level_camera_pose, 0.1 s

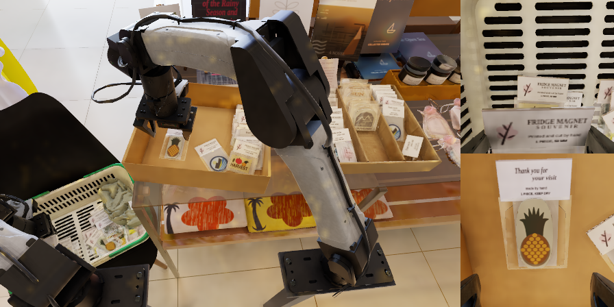R -116 502 396, 1 100 2, 99 0 -10, 76. L -531 855 263, -3 99 14, 87 -4 50, 61. Camera 572, 4 82 56, 100 -4 0
R471625349501600502599500490076 L367714316497599514587496550061

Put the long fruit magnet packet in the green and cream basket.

R471625349501600502599500490077 L371723313501599513586492550056
